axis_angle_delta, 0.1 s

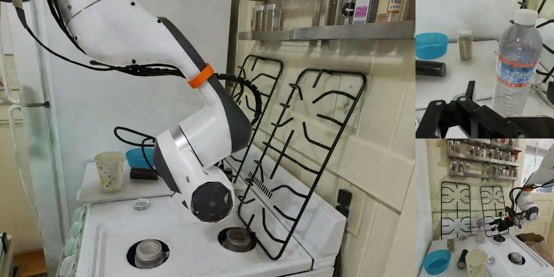R 580 102 126, 38 88 -28, 92 -39 3, 87. Camera 255 -537 460, 44 84 -32, 89 -45 5

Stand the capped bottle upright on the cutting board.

position: 1.0 -1.2 -0.8; rotation: -0.27 0.95 0.18 2.2
